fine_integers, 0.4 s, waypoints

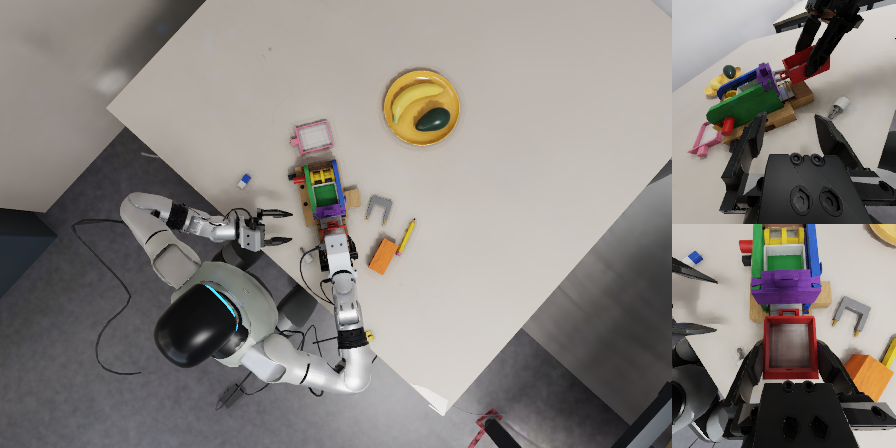R 269 -59 68, 40 58 -71, 82 -57 0, 60. L 210 49 64, 72 -65 -26, -69 -60 -40, 61. Camera 266 -65 1327, 3 3 -100, 71 -70 0
26932,-5925,6790,-23206,-12086,-9569,5990,21003,4879,6446,19724,-12939,17789,6071

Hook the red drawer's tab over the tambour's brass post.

27066,-5335,6482,-23039,-12125,-9691,1841,21017,4888,6458,19730,-12913,17789,5986
